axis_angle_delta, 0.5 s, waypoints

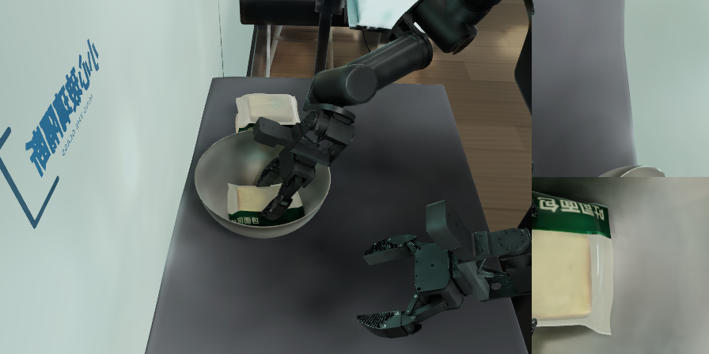R 440 -64 49, 52 8 -85, 15 -99 0, 78. L 267 232 198, 80 -11 -59, -14 -99 -1, 105. Camera 383 639 875, 5 -69 -73, -100 -8 1

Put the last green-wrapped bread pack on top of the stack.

right position: 0.1 -4.8 11.7; rotation: 0.36 -0.85 -0.39 0.3; gripper: 7.6
